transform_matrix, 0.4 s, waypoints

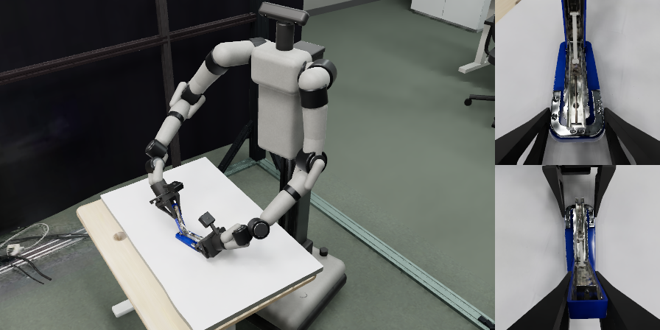R 463 -142 90, 1 65 -76, 100 0 1, 23. L 461 -20 17, 0 -82 -57, -100 0 -1, 56. Base. Camera 1397 919 1255, -65 -51 -56, -62 78 0
right matrix: -0.003 1.000 0.009 0.463 0.757 -0.004 0.654 -0.142 0.654 0.008 -0.757 0.090; gripper: 0.023
left matrix: -0.010 -1.000 0.001 0.461 -0.567 0.005 -0.824 -0.020 0.824 -0.009 -0.567 0.017; gripper: 0.056
base: 0.000 0.000 0.000

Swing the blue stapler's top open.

right matrix: 0.001 1.000 0.004 0.463 0.768 -0.003 0.640 -0.174 0.640 0.003 -0.768 0.060; gripper: 0.021
left matrix: -0.002 -1.000 -0.006 0.460 -0.567 0.007 -0.823 -0.020 0.824 0.002 -0.567 0.017; gripper: 0.016
base: 0.000 0.000 -0.001
